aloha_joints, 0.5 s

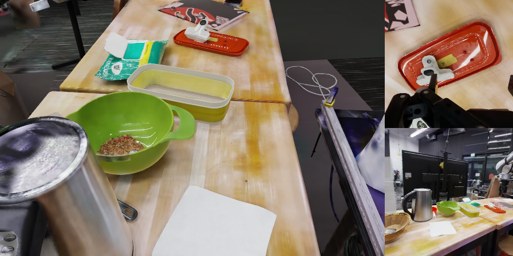R joints -4 -4 -41 -114 3 112 -86, 402 -374 156, 8 4 -100, -65 76 -2, 88. Camera 456 563 439, 5 -76 -65, -100 -6 0
[-0.064, -0.071, -0.709, -1.992, 0.052, 1.960, -1.504, 1.00]

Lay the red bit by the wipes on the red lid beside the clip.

[-0.060, -0.051, -0.705, -1.961, 0.026, 1.919, -1.462, 1.00]
